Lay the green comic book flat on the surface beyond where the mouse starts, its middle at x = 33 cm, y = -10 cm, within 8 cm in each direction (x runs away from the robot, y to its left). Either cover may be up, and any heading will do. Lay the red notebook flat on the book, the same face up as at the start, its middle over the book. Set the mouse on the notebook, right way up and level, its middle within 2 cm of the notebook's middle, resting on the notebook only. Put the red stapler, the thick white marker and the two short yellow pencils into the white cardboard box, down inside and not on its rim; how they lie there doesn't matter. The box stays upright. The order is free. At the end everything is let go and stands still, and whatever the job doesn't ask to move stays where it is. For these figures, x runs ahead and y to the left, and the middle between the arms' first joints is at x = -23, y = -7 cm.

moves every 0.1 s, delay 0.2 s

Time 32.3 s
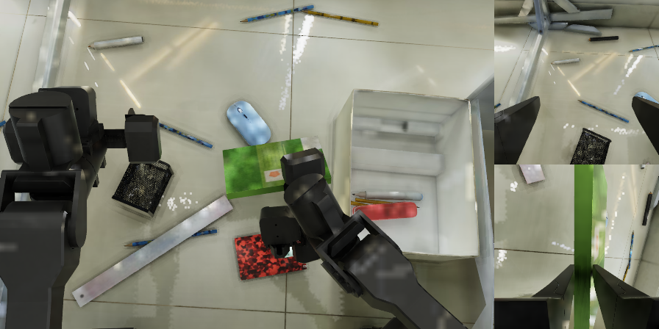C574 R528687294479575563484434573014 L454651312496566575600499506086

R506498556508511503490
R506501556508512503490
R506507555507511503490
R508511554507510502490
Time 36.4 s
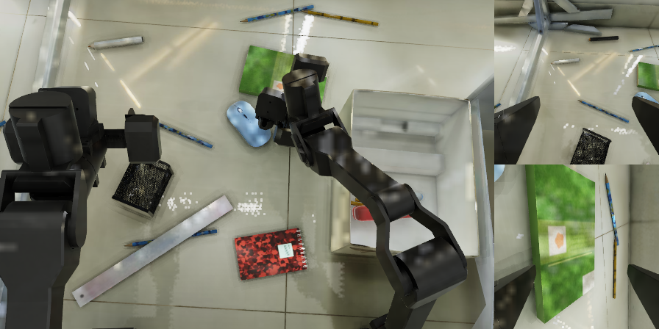C574 R534710349499562579515422561086 L454651312496566575600499506086

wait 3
R501488495
R500476491
R497469471494496501500
R496468454489493502500
R494475439484489502500
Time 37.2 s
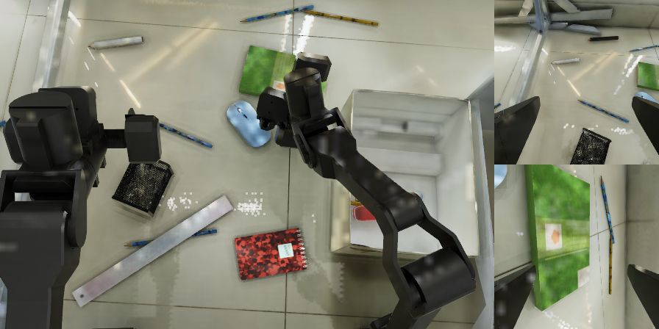C574 R534704346499563578515423562086 L454651312496566575600499506086

R492484432481487503500
R493494428479487504500
R492501427478487505500
R491505427477488505500
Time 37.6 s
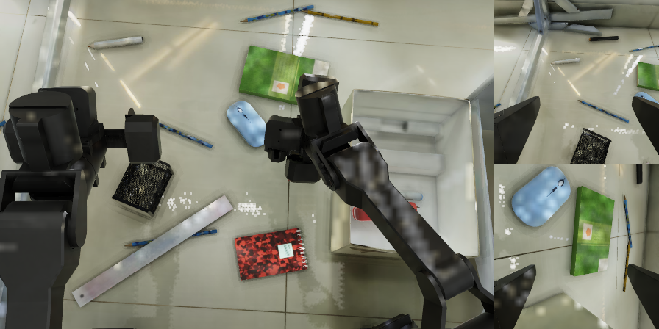C574 R533694322487578561507440579086 L454651312496566575600499506086

R490505427477488506500
R489512428477489506500
R488519429478490506500
R487529436479491505500
